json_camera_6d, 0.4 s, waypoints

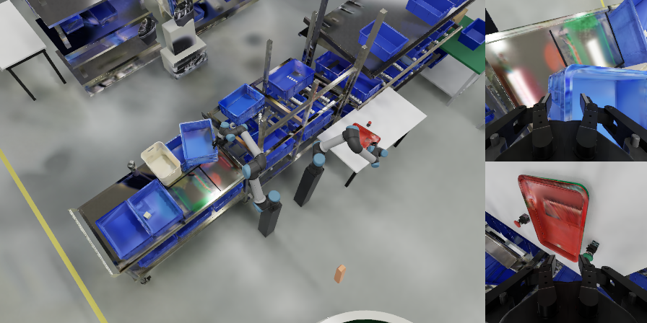R 1346 -165 3749, -19 -30 93, -54 83 15, 39. L -248 -131 3411, -30 71 63, -90 1 -44, 47. Camera 3835, 1 -45 -89
{"right": {"position": [1.346, -0.165, 3.749], "rotation": [0.818, 0.477, 0.320, -0.542, 0.826, 0.154], "gripper": 0.039}, "left": {"position": [-0.248, -0.131, 3.411], "rotation": [0.317, 0.700, -0.641, -0.899, 0.005, -0.439], "gripper": 0.047}}

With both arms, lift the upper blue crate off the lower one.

{"right": {"position": [1.346, -0.165, 3.749], "rotation": [0.815, 0.476, 0.331, -0.545, 0.824, 0.157], "gripper": 0.039}, "left": {"position": [-0.249, -0.126, 3.411], "rotation": [0.317, 0.701, -0.639, -0.898, 0.006, -0.439], "gripper": 0.047}}
